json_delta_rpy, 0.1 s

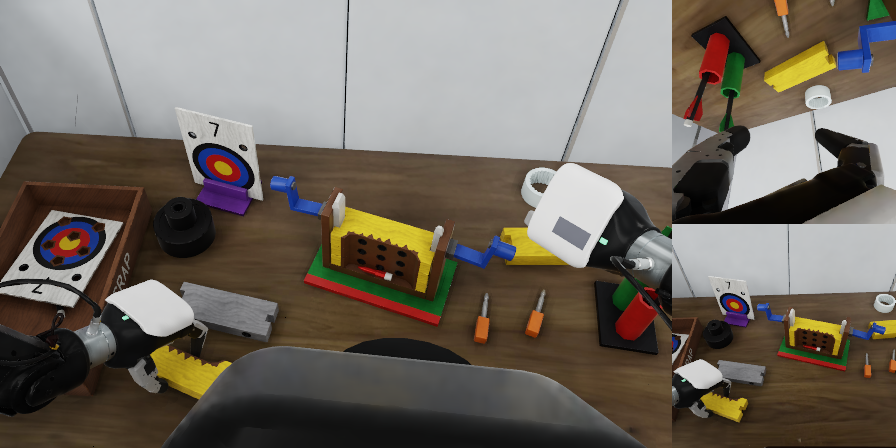R 437 -247 235, 52 -34 -78, 55 84 1, 56, tips -5 102 187, -5 177 181, -14 122 115, -33 124 111, -52 128 109. L 349 249 27, -15 -16 -98, 81 -59 -2, 47, tips 10 109 183, 8 174 178, 17 123 114, 36 124 110, 55 128 108. Camera -3 21 815, 61 2 -79, 4 -100 0

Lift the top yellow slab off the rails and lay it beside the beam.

{"right": {"grip": 0.59}, "left": {"position": {"x": 0.0, "y": -0.1, "z": -1.2}, "grip": 0.23}}
